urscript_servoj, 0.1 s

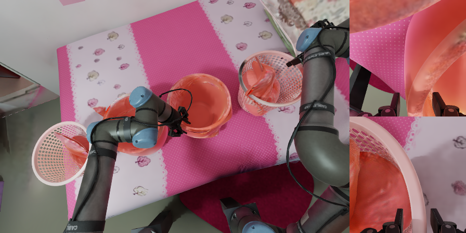R joints -118 -133 -46 -89 110 -52, 681 -659 248, 22 29 -93, 42 -89 -18, 38. L joints -99 -102 -91 -86 64 -61, 488 -80 247, -19 -40 -90, 82 -57 8, 45. Camera 286 -77 988, 34 5 -94, -21 -97 -12
servoj([-2.0639, -2.3281, -0.7980, -1.5568, 1.9258, -0.9028]) # right
rq_move(145) # right
servoj([-1.7303, -1.7867, -1.5917, -1.4967, 1.1173, -1.0687]) # left
rq_move(125) # left

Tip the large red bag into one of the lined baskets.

servoj([-2.0628, -2.3248, -0.8057, -1.5489, 1.9255, -0.9017]) # right
rq_move(156) # right
servoj([-1.7304, -1.7875, -1.6007, -1.4882, 1.1172, -1.0689]) # left
rq_move(130) # left
